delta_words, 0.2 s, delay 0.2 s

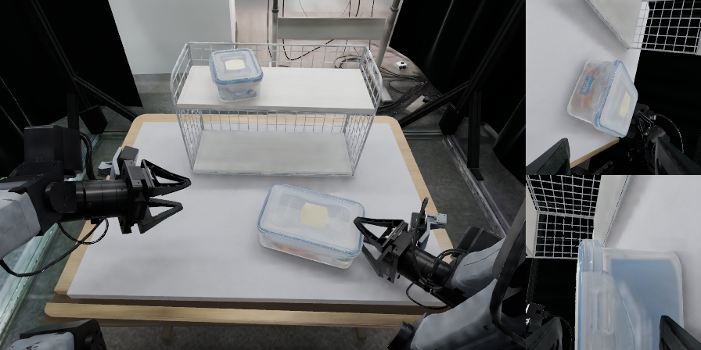R 190 513 305, -67 19 72, 22 97 -5, 61. L -145 418 321, 79 45 42, 39 -89 23, 55. Camera 565, 0 75 66, 100 0 0

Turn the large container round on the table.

R left 2 down 5 near 3 tipnear 6 cw 1 tipleft 5 close 61 L right 0 tipaway 0 close 1
